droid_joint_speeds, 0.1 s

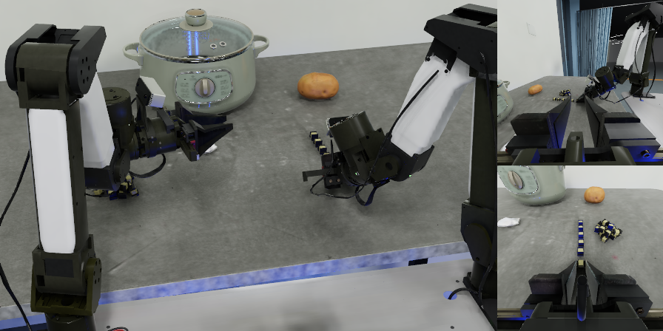R joints 35 97 23 37 27 19, 336 -166 12, 82 3 -57, 3 -100 -1, 17. L joints -18 100 28 73 61 2, 291 48 159, 20 -98 0, -98 -20 -1, 25. Camera -756 208 748, 83 -16 -53, -19 -98 0

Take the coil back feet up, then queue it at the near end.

[0.00, -0.01, -0.01, 0.00, -0.01, 0.00, 0.63, 0.00, 0.00, 0.00, 0.00, 0.00, 0.00, 0.70]
